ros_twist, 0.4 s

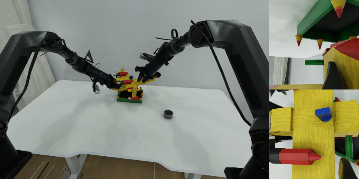R 507 -21 154, 30 50 -81, 37 -84 -39, 24. L 518 121 105, 30 -72 -62, 91 40 -2, 44. Camera -175 -57 511, 85 9 -52, 11 -99 0

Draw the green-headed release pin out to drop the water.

right_twist: {linear: {x: 0.000, y: 0.001, z: -0.001}, angular: {x: 0.00, y: 0.00, z: 0.00}}
right_gripper: {position: 0.022}
left_twist: {linear: {x: 0.002, y: 0.001, z: -0.002}, angular: {x: 0.01, y: 0.00, z: 0.01}}
left_gripper: {position: 0.000}
